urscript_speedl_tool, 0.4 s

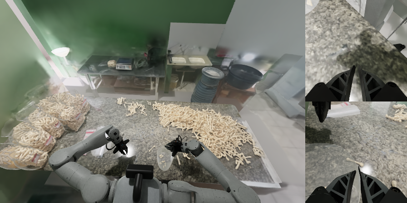R 120 947 381, -72 62 29, 37 0 93, 10. L -204 1010 338, 34 88 -33, -69 0 -72, 11. Camera 1112, 1 73 68, 100 -1 0

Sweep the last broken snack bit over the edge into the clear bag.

speedl(in_tool([-0.003, 0.000, 0.001, 0.02, -0.01, -0.01]), a=5) # right
rq_move(140) # right
speedl(in_tool([-0.001, 0.000, -0.001, 0.00, 0.00, 0.00]), a=5) # left
rq_move(222) # left
